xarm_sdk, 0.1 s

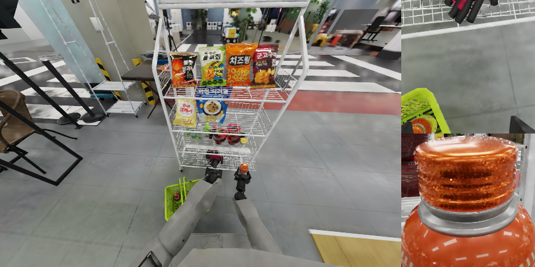R 551 -265 -478, 94 -34 8, -34 -94 1, 65. L 503 -28 -425, 55 -12 -83, -22 -98 -1, 61. Base. Camera 159 61 346, 68 0 -73, 0 -100 0
right.set_servo_cartesian([551.1, -264.8, -477.7, 6.3, -85.4, 153.7])
right.set_gripper_position(612)
left.set_servo_cartesian([503.2, -28.1, -425.0, -179.5, -33.9, -13.0])
left.set_gripper_position(577)
base.move(0.0, 0.0, 0.0)

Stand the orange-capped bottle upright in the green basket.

right.set_servo_cartesian([545.9, -252.8, -501.5, 5.9, -84.6, 153.8])
right.set_gripper_position(233)
left.set_servo_cartesian([510.3, -56.3, -420.4, -179.4, -33.2, -15.4])
left.set_gripper_position(587)
